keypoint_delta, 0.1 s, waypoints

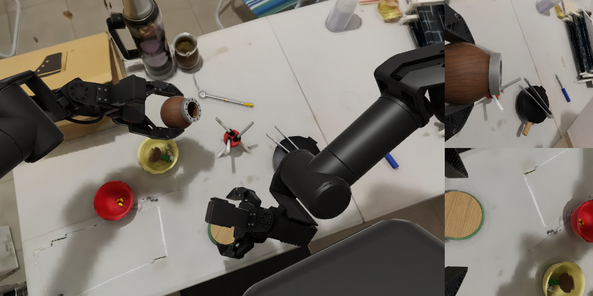R 1 767 67, -47 88 10, 21 0 98, 108. L -97 648 297, 73 66 17, 3 21 -98, 80. Camera 862, 0 95 31, 100 0 0

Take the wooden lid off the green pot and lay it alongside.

R501507490503502504501502496 L501499500498491541500508461
